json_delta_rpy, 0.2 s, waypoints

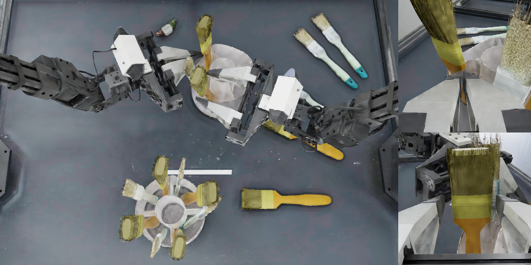R 135 -22 141, 37 93 -1, 92 -37 12, 47. L 204 3 110, 41 -90 -12, -91 -42 1, 0. Camera -148 -4 822, 28 0 -96, -1 -100 0

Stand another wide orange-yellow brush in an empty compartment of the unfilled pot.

{"right": {"position": {"x": 2.0, "y": -0.1, "z": 0.8}, "rotation": {"roll": 0.4, "pitch": 0.0, "yaw": -0.5}, "grip": 0.84}, "left": {"position": {"x": -6.0, "y": 8.9, "z": -26.0}, "rotation": {"roll": 4.4, "pitch": 1.5, "yaw": -0.5}}}
